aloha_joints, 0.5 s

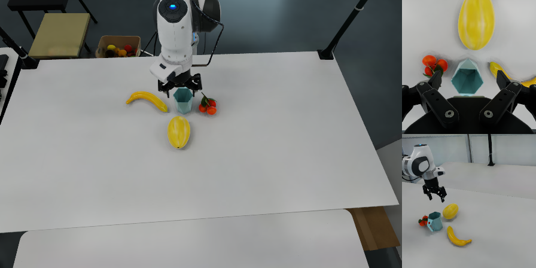R joints 6 13 1 -98 -1 112 2, 625 70 178, 1 0 -100, 10 -99 0, 89. Camera 1104 154 856, -43 0 -90, -5 100 2
[0.099, 0.221, 0.019, -1.708, -0.024, 1.952, 0.027, 1.00]

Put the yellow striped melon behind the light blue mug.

[0.098, 0.229, 0.019, -1.697, -0.021, 1.944, 0.025, 1.00]
